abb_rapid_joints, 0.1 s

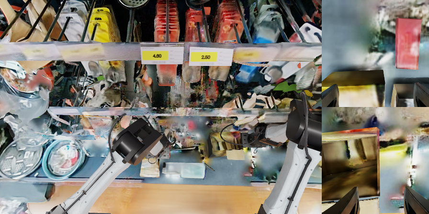R joints -21 147 62 9 -4 -20, 365 -402 205, 26 -2 -96, -1 -100 2, 47. L joints -40 172 88 2 -9 -39, 329 40 99, 22 3 -97, 0 -100 -3, 75. Camera 48 -5 1131, 48 3 -88, 2 -100 -2
T_ROB_R: MoveAbsJ [-20.6,147.2,62.2,9.4,-4.2,-19.6], vmax, fine, tool0;
T_ROB_R: g_MoveTo 47.4;
T_ROB_L: MoveAbsJ [-40.0,171.7,88.3,2.2,-9.5,-39.3], vmax, fine, tool0;
T_ROB_L: g_MoveTo 75.4;

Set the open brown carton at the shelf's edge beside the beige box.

T_ROB_R: MoveAbsJ [-20.7,147.2,61.8,9.7,-4.3,-19.6], vmax, fine, tool0;
T_ROB_R: g_MoveTo 45.9;
T_ROB_L: MoveAbsJ [-36.6,165.4,79.3,10.5,-8.9,-35.8], vmax, fine, tool0;
T_ROB_L: g_MoveTo 76.0;
